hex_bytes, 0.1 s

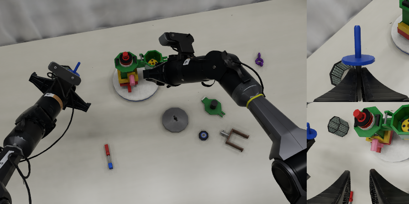R 2 765 429, -63 71 29, 77 54 34, 21. L -230 825 444, 10 61 79, 86 35 -38, 6. Camera 986, 0 91 42, 100 0 0

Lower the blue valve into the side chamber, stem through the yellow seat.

7E17877E47F1848931CCD8DC8A479F7AA8D8961FFF
